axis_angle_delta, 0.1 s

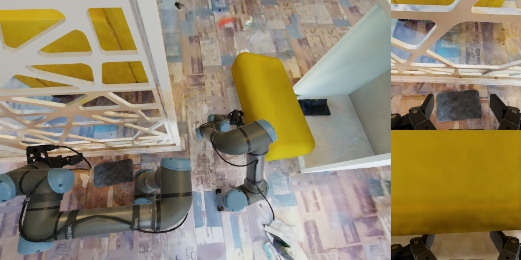R 536 -488 41, 1 -97 -24, -100 -1 2, 87. L 267 517 427, 50 -1 -87, 3 -100 3, 87. Camera 71 -1 1217, 33 -6 -94, -9 -100 4

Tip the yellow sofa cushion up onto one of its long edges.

right position: 0.1 0.1 0.3; rotation: -0.09 -1.00 -0.03 3.4; gripper: 8.8
left position: 0.0 0.0 0.0; gripper: 8.8
